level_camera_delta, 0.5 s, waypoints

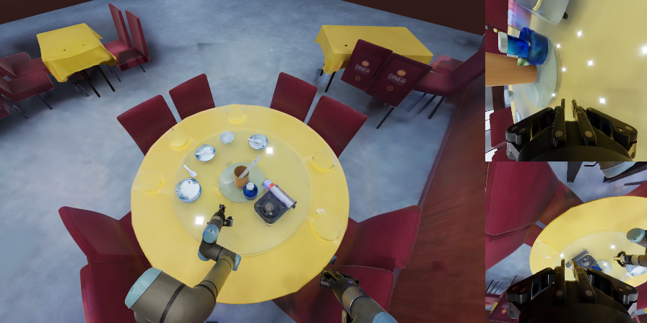R 330 818 39, 2 89 46, -100 0 5, 19. L -122 1175 402, 11 74 66, -13 67 -73, 17. Camera 1224, 0 83 55, 100 0 0

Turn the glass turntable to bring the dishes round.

R500500500500500500501 L530501488500486500501
